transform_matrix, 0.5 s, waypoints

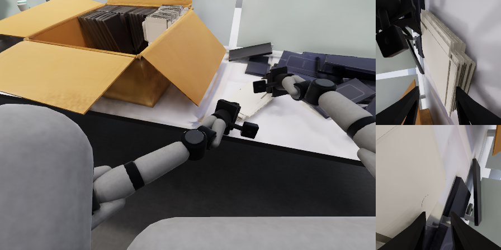R 723 -248 41, 81 25 -53, 51 17 85, 28. L 553 -94 42, 76 -57 -30, -24 18 -95, 41. Base. Camera 65 61 471, 70 1 -72, 0 -100 -1
right matrix: -0.305 0.506 0.807 0.723 0.952 0.171 0.253 -0.248 -0.010 0.846 -0.534 0.041; gripper: 0.028
left matrix: -0.598 -0.240 0.765 0.553 -0.802 0.182 -0.569 -0.094 -0.003 -0.954 -0.301 0.042; gripper: 0.041
base: 0.000 0.000 0.000

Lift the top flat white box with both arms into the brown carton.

right matrix: -0.306 0.501 0.810 0.709 0.952 0.169 0.255 -0.236 -0.009 0.849 -0.528 0.042
left matrix: -0.598 -0.240 0.765 0.553 -0.801 0.182 -0.570 -0.094 -0.003 -0.954 -0.301 0.042
